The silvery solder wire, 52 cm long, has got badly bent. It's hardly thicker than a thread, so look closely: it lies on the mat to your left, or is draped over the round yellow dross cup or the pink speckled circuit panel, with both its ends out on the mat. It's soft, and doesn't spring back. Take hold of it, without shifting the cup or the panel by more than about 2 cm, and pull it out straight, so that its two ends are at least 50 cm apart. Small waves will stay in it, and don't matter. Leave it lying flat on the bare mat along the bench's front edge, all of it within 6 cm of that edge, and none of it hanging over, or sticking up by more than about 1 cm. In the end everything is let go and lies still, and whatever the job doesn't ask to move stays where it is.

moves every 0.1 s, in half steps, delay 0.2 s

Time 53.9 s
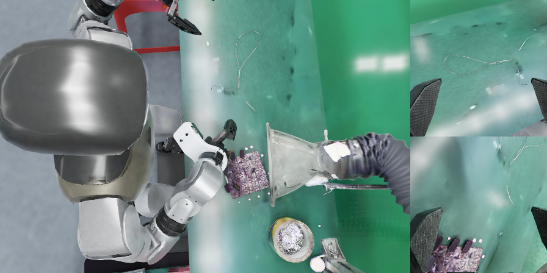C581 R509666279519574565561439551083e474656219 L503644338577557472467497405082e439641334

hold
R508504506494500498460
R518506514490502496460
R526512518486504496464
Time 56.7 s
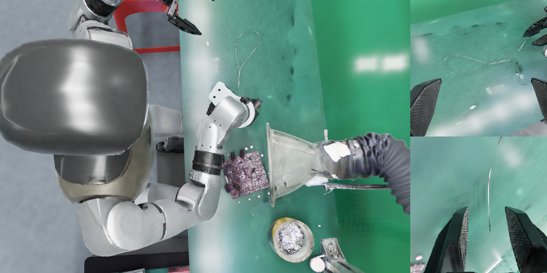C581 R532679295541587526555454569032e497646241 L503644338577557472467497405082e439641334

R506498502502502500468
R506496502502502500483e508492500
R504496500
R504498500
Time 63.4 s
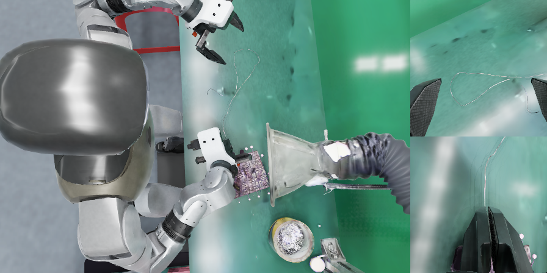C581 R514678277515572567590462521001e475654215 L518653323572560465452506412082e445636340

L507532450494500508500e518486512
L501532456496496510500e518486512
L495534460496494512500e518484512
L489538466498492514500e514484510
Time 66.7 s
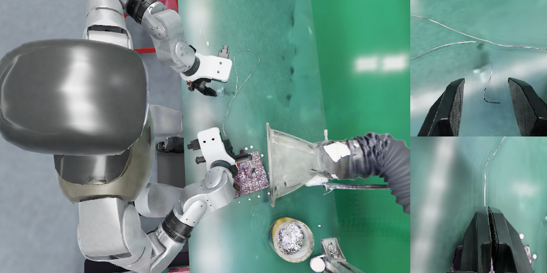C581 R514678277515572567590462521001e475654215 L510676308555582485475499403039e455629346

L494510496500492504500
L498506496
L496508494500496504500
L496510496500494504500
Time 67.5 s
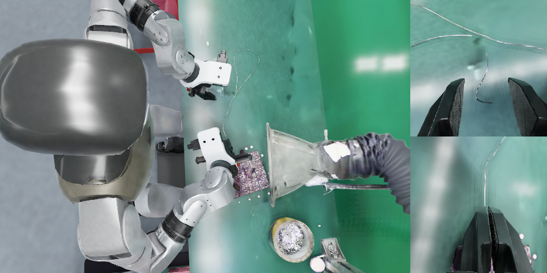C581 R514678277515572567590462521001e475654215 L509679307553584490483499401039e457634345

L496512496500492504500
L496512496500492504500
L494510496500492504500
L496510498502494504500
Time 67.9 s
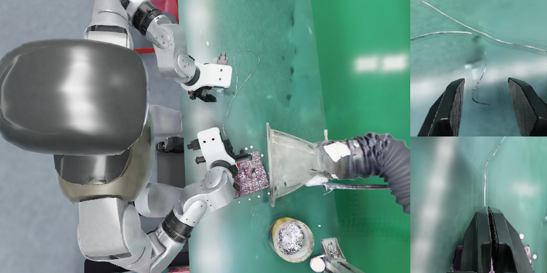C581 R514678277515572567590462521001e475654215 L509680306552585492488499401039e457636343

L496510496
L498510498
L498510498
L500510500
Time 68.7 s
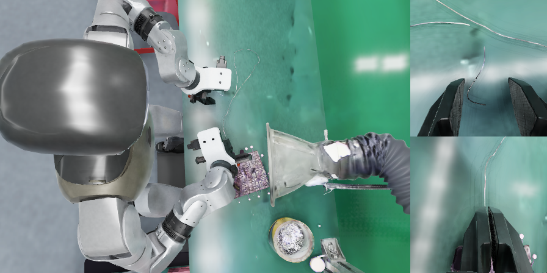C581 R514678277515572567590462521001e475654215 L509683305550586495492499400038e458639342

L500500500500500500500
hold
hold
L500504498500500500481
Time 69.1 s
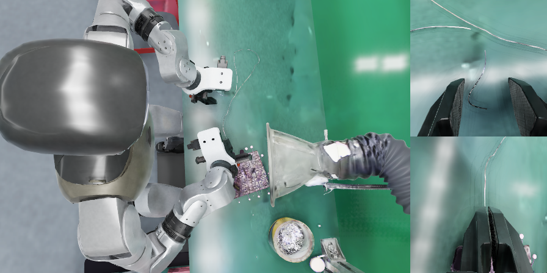C581 R514678277515572567590462521001e475654215 L509683306551586495491499400038e458639342

L498506498500500500481
L498506500500500500470
L498506500500502500479
L496506498500502502493
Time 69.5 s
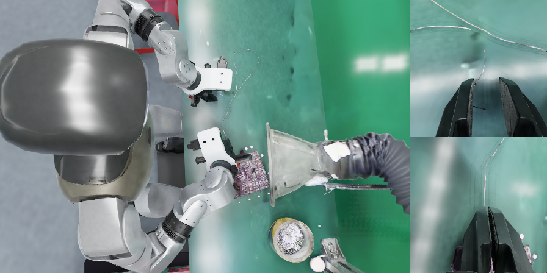C581 R514678277515572567590462521001e475654215 L510683306552585495492499400014e458639342

L496506500
L494506500
L496506500
L496492502
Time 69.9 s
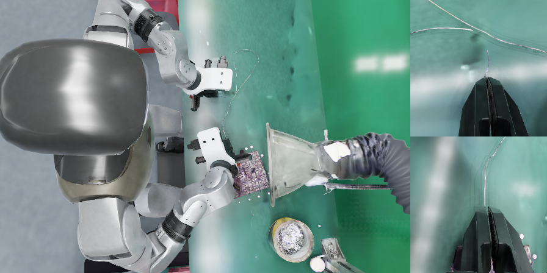C581 R514678277515572567590462521001e475654215 L510683305552585495492499400000e458639342

L496480506
L496478510
L502482508
L502488508
L504490506
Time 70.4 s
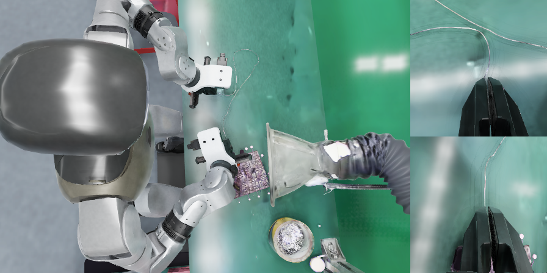C581 R514678277515572567590462521001e475654215 L509681307551586496491500400000e458637343

L504490506
L504490504
L504490506
L504490506
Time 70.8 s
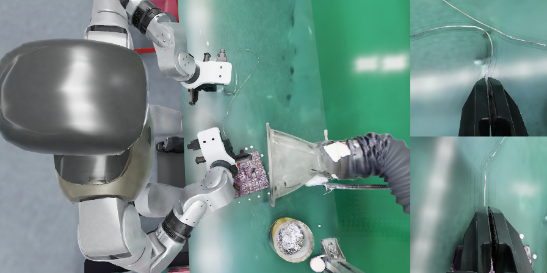C581 R514678277515572567590462521001e475654215 L509680309550586496491500400000e457635344

L504490506
L504490506
L504490506
L504490506
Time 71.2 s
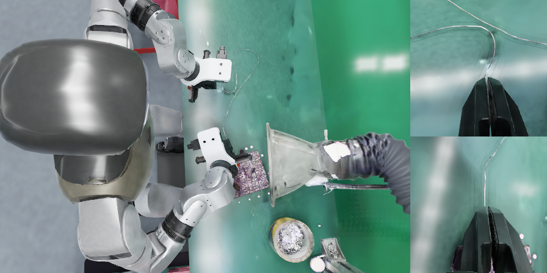C581 R514678277515572567590462521001e475654215 L509680310550586496491500400000e456633345

L506490506
L506492506
L504494504
L504494502
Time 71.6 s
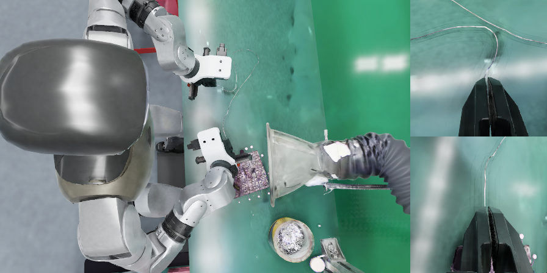C581 R514678277515572567590462521001e475654215 L509679311550586496491500400000e456632345

L504494502
L506494500
L504496500
L504496500
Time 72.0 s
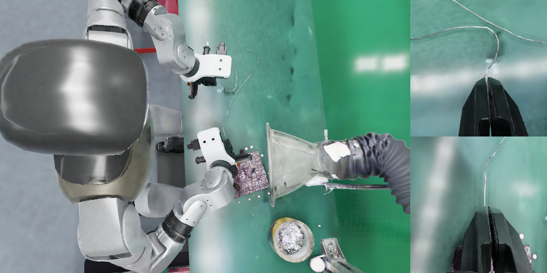C581 R514678277515572567590462521001e475654215 L509679312551586495491500400000e455631346

L502498500
hold
hold
hold
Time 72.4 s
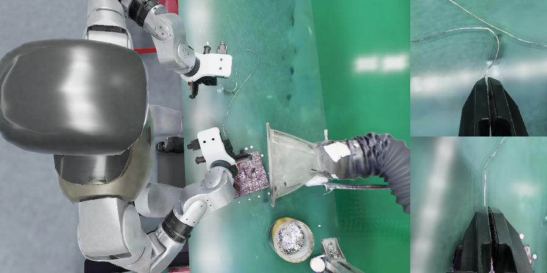C581 R514678277515572567590462521001e475654214 L509678312551586495491500400000e455631346

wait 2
R492500494 L496500508500508500500
R482500486498500502500 L492500514500518500500
R476498480 L492498524504524500500
R484498486 L500496520504518498500
R486498484500502502500 L502496522504518498500
R484496484 L498498522504522498500
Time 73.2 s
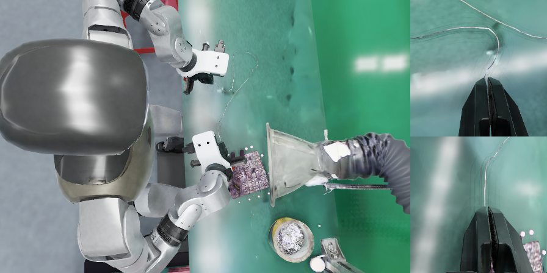C581 R511679275514573567591463521001e472654213 L506678313549587489481498402000e453626347

R478498478500504502500 L494500528506526500500
R484496486 L500498522504518498500
R486496486500502502500 L502498524504518498500
R486496482 L498498526504520498500
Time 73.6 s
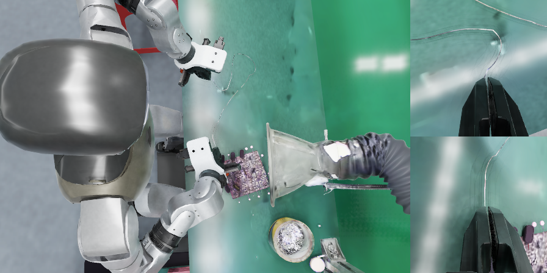C581 R507679271514574566592465520001e468653210 L504679316546587483468498405000e451622348

R480500476498502504500 L496498530506524498500
R484498486 L502496524504518496500
R486496484500502504500 L504496524504518496500
R484498480500502506500 L500498526504522498500
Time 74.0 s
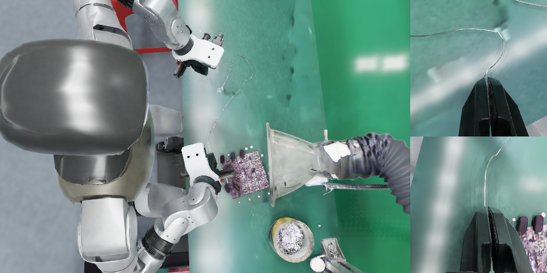C581 R504679268513575565592467519001e465651207 L502679319543588478457498410000e448618348

R482500474500502508500 L496498530506524498500
R488498482 L502498524506518496500
R490498480500502504500 L502496524506518496500
R488498476500502506500e476494496 L498498526504522498500
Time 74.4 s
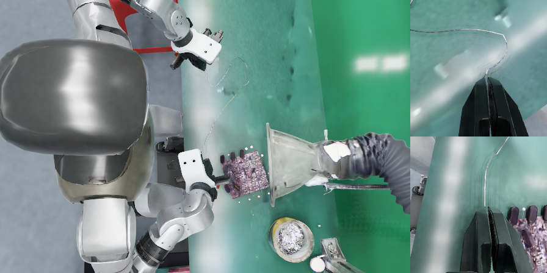C581 R502679264512576564594470518001e462650205 L501679322539588473445499416000e447615347

R486500470498504508500e474492494 L494500530504524500500
R492498480 L498500524504518498500
R494498478500502504500 L498498524506518498500
R492500474500502506500 L496500526504522500500
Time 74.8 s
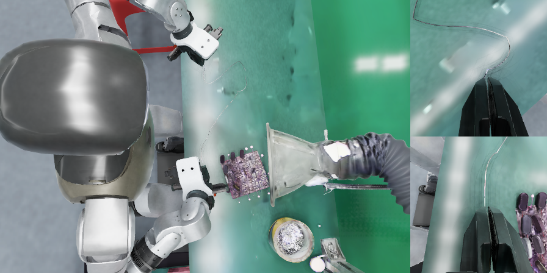C581 R500679260510577563595473517001e458648204 L499679325536588468435499424000e446613347

R491500468498504508500 L493500532506524500500
R494500476498502508500 L496502526504518500500
R494502476498502508500 L496502524504518498500
R494502474500504508500 L492502528504520500500
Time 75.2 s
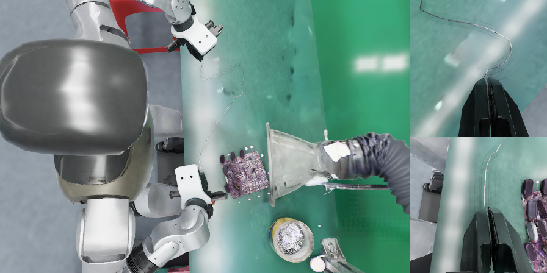C581 R499679255509578562596476516001e456646202 L498678328531588465426500433000e446612347

R493504466498506510500 L490504530504524500500
R494502474498504508500 L492504524504518502500
R494502474498504508500 L492506524504518502500
R494504470498504510500 L490504526504520502500
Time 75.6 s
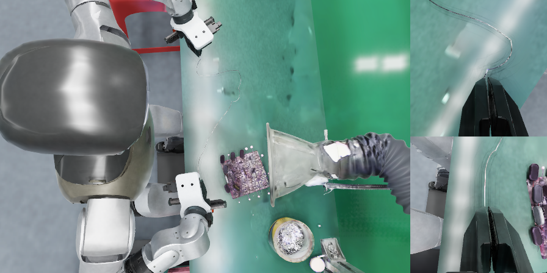C581 R498679251507578562597480514001e454644200 L497679332527589462418500443000e447611347

R493504464498504512500 L490506530504524500500
R496502474498504508500 L492504524504518500500
R496504474498504508500 L492506524504518502500
R496504472498506508500 L490506524504518502500
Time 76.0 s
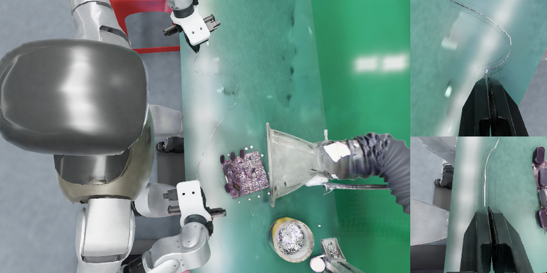C581 R497679246504580560598485513001e453642198 L495679335521589460411501455000e448612348

R495506468498506510500 L490506528504520502500
R496504470498504510500 L488506526504518502500
R498504472498504508500 L490506524504516502500
R498504474498504508500 L490506522504514504500
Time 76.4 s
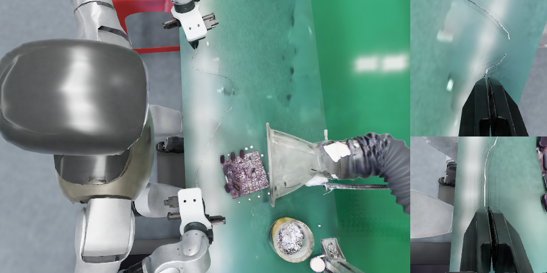C581 R497680242503580559599489511001e453641197 L494680338516589458406501466000e450612348

R498504476498506508500e504480484 L492506522504514504500
R498504478498504508500e506478482 L492506522502512502500
R498504480498506508500 L490506520502510502500
R498504486500506508500 L490506518502508502500
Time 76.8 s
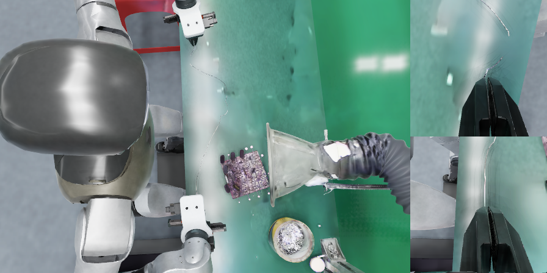C581 R496680238500581558599493510001e453639196 L493680340511590457403501476000e452614348

R500504486500504506500 L492504516504506502500
R500504482498504504500 L494504516504506502500
R502502484498504504500 L496502514502506502500
R502502484 L498502514502506502500
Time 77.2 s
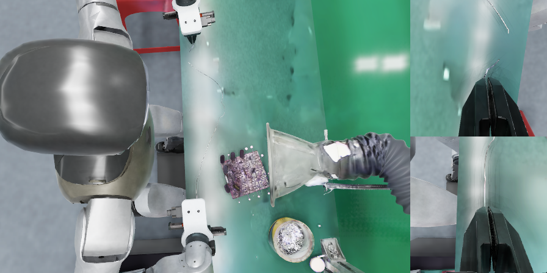C581 R496681237499581558600496508001e454637194 L492681342508590457402500482000e453615349

R500502484498504506500e506484490 L494504514502504502500
R502502484e506484488 L494504514504504502500
R502502486 L496502514502504502500
R500502490500504504500 L498502514502506502500
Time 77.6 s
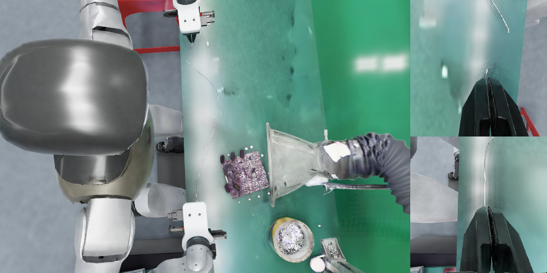C581 R496681234497582557600498508001e454636194 L492681343506590457401500486000e454616349

R500502486 L496502516502504500500
R500502484500504504500 L494504516504504502500
R502502484498504504500 L496502514504504502500
R502502484498504504500 L496502514502506502500
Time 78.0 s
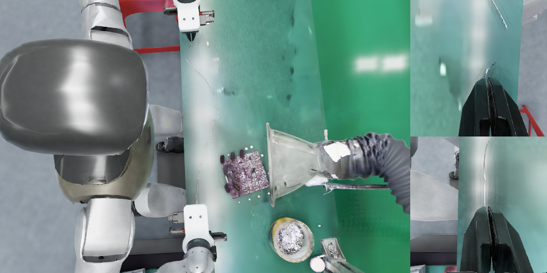C581 R496682233497582557600499507001e454635193 L491681344504590457400500491000e455618349

R502502484498504506500 L496502514
R504500488 L496502512
R504498490e504488492 L496502510
R502500492e502488494 L500500508
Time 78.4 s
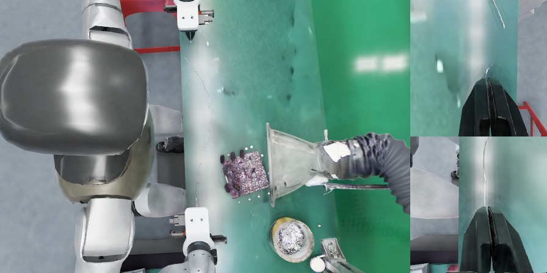C581 R496682232495582557600502506001e455634193 L491682345501590457400499495000e455619349

R502500494 L500500508
R500502496 L500500506
L502500506
L502500504
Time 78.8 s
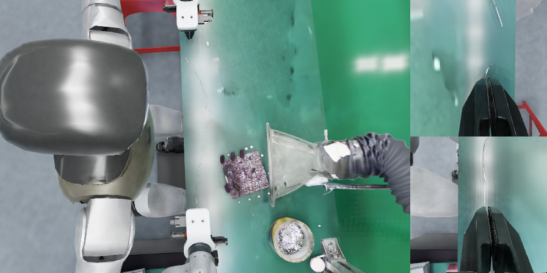C581 R496682231495582557600502506001e455633192 L490682346501590457400499495000e455619349

hold
hold
hold
hold
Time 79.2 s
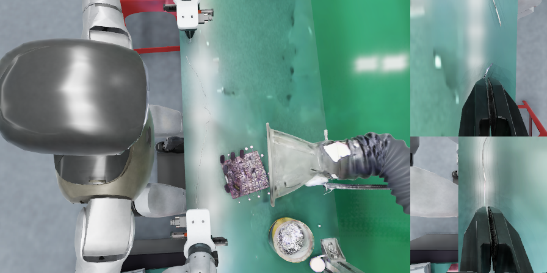C581 R496682231495582557600503505001e455633192 L491682346501591458400499494000e455619349

R500500496 L498500504
R502500492 L498500506
R502498492 L500500508
R500498492 L500500508
R500498492 L500500506
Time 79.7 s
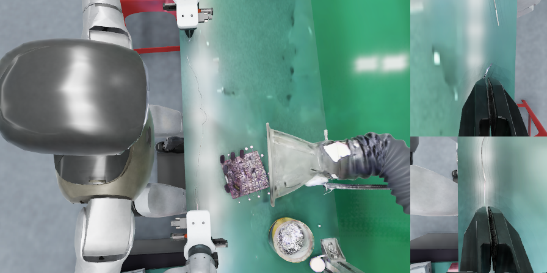C581 R497682230495582556600503504001e455633192 L490682347501591458400498494000e456619349

R500500492 L498500506
R502500490 L500500508
R502502488 L500502510
R500500500500500500500 L500500500500500500500
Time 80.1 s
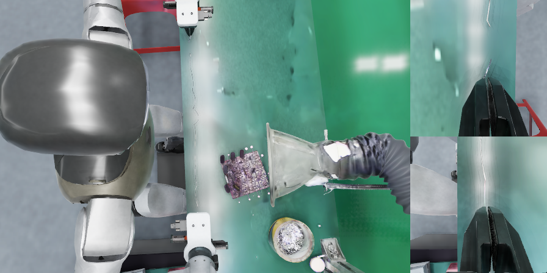C581 R497682230496582557600502505001e455633192 L490682348501591458400499495000e456620349

L500500500
hold
L506498502
L504498502
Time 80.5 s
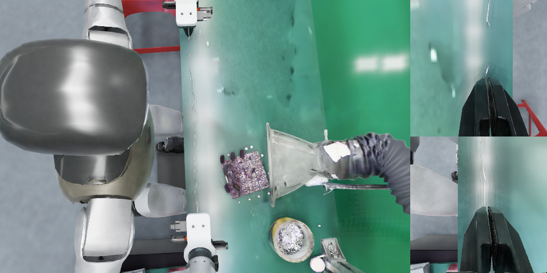C581 R497681230495581558600502505001e455633192 L490682348500590457400498496000e456621348

L504498502
R500504500 L504502500
R500508502 L504508498
R500508502500500500538 L502508498500500498538
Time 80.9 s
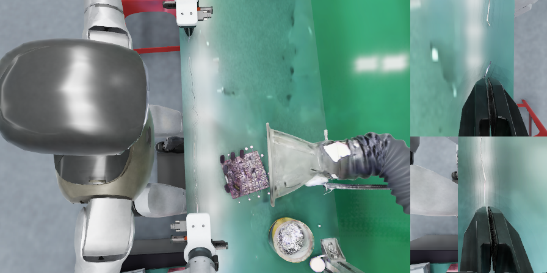C581 R497681230495581558600502505001e455633192 L490682348500590457400498495000e456621348

R500506502502498500538 L498506496498500500538
R500502502502498500526 L498504496498500500526
R500502502502498500507 L498502496498502500507
L498502496
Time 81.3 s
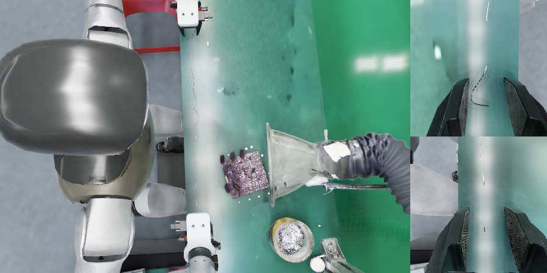C581 R496682230495581558600503505034e455633192 L491683349501591458400499495033e457621348

L498502496
L498502496
R500480500 L498482502
R500460496 L498460504
